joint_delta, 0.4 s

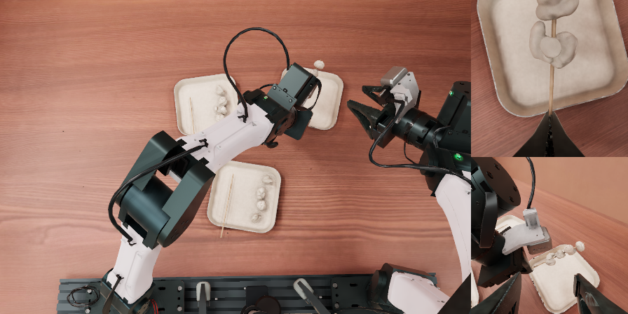R joints -13 73 41 -2 -52 -28, 350 -198 213, 67 65 -35, 69 -73 -2, 43. L joints -42 123 88 -26 -1 -11, 385 -89 57, 36 -31 -88, -52 -85 8, 1. Camera 19 28 894, 31 1 -95, -2 -100 -2

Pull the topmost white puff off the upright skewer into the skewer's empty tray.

R500500500500500500501 L527417313786547574499
